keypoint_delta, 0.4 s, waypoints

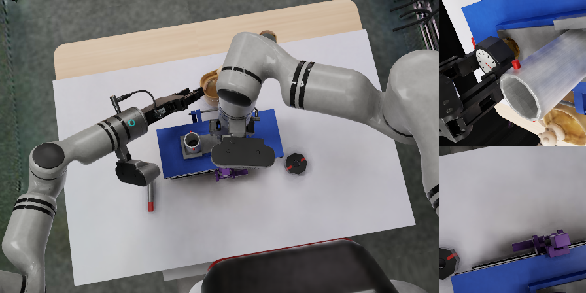R 22 833 178, -2 100 -4, -100 -2 2, 42. L -61 828 261, 67 50 54, -68 71 18, 40. Camera 984, 0 98 18, 100 0 0

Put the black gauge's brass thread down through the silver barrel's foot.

R500504500455499491545501509 L500500501504497498498503500
